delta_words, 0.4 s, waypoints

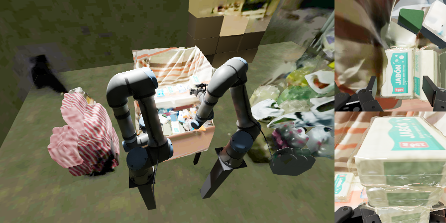R 241 854 1042, -17 33 93, 98 0 18, 58. L -145 1030 737, -2 89 46, 99 -5 15, 66. Camera 1004, 0 74 67, 100 0 0

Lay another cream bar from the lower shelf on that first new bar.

R right 0 close 22 L down 51 away 9 tipaway 5 tipleft 1
